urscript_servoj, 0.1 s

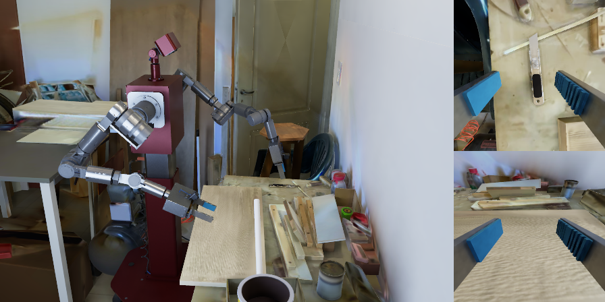R joints 47 -93 81 122 -34 -14 -153, 283 -390 113, 92 0 -39, 0 -100 0, 74. L joints -143 -104 151 -49 -26 79 -53, 557 119 68, 29 -2 -96, -3 -100 1, 74. Camera 477 -1713 842, -10 93 -34, 99 10 0
servoj([0.8155, -1.6192, 1.4067, 2.1357, -0.5848, -0.2463, -2.6777]) # right
rq_move(0) # right
servoj([-2.5002, -1.8235, 2.6315, -0.8486, -0.4513, 1.3856, -0.9168]) # left
rq_move(0) # left

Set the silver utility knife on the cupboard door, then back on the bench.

servoj([-2.5006, -1.8395, 2.6304, -0.8256, -0.4505, 1.3838, -0.9319]) # left
rq_move(94) # left
